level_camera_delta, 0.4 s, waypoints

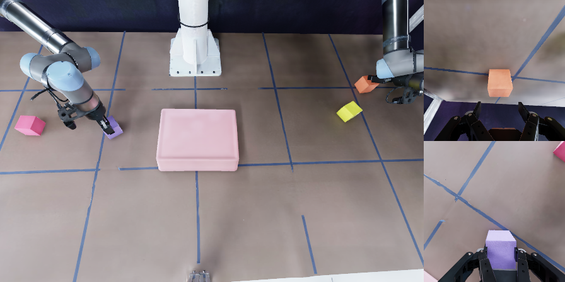R -392 767 408, 0 100 0, -60 0 80, 55. L 818 717 688, -15 67 73, -98 0 -21, 88. Camera 807, 4 91 42, 100 -5 0

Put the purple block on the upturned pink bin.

R501357500500500500459 L500500500500500500499
